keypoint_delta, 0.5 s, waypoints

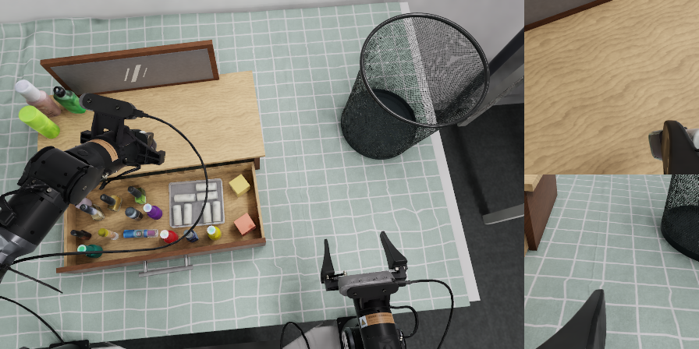R 183 696 69, -9 33 94, 99 -10 13, 100. L -211 628 253, 17 80 57, 96 -1 -28, 16. Camera 842, 1 96 28, 100 -1 0

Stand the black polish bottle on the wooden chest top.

L408502604427505513458504488
